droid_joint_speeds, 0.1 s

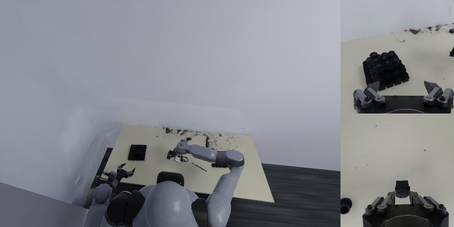R joints 18 59 -75 97 -25 12 -50, 457 21 59, 14 36 -92, 4 93 37, 28. L joints 121 -70 -70 -137 -27 29 29, 300 319 163, 78 -24 -57, -30 -96 0, 90. Camera -71 4 1266, 65 4 -76, 9 -99 3

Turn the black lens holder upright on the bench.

[0.03, -0.11, -0.19, 0.35, -0.74, -0.17, 0.16, 0.76, 0.00, 0.00, 0.00, 0.00, 0.00, 0.00, 0.00, 0.00]
